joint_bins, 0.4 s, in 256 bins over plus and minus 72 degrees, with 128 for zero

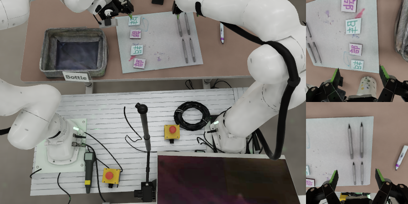R joints 48 -6 -24 -126 -2 121 22, 470 -213 129, 0 0 -100, 9 -100 0, 88. L joints -116 -31 79 -126 22 130 132, 459 89 139, 2 -30 -95, -5 95 -30, 88. Camera -265 -25 1155, 30 -1 -95, -4 -100 0

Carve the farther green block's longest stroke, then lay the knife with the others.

done
